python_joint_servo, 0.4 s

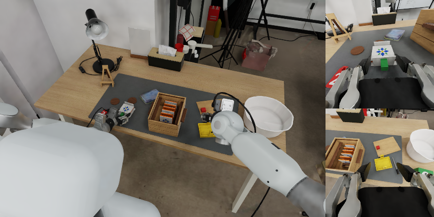R joints 61 26 -94 113 131 -26 43, 586 -236 194, 66 8 -74, 12 -99 -1, 75. L joints -25 -36 99 -103 -94 -24 -38, 630 239 22, 90 -10 -42, -11 -99 0, 66. Camera -74 -188 968, 63 18 -75, 28 -96 0
right.servo_j([1.067, 0.461, -1.643, 1.981, 2.292, -0.456, 0.743])
right.gripper.move(0.075)
left.servo_j([-0.432, -0.632, 1.722, -1.794, -1.634, -0.418, -0.664])
left.gripper.move(0.066)

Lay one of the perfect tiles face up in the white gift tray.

left.servo_j([-0.409, -0.646, 1.724, -1.773, -1.627, -0.437, -0.664])
left.gripper.move(0.079)
